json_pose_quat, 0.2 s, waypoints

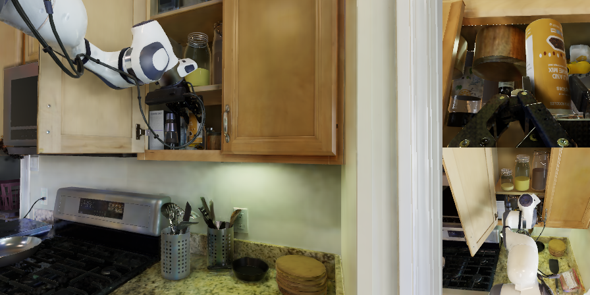R 773 22 624, 74 -2 -67, 1 100 -2, 46. Camera 18 -440 512, 91 42 1, 42 -91 1
{"arm": {"position": [0.773, 0.022, 0.624], "rotation": [0.404, -0.001, 0.915, -0.010], "gripper": 0.046}}

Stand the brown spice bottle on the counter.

{"arm": {"position": [0.698, 0.007, 0.596], "rotation": [0.404, 0.035, 0.914, -0.019], "gripper": 0.007}}
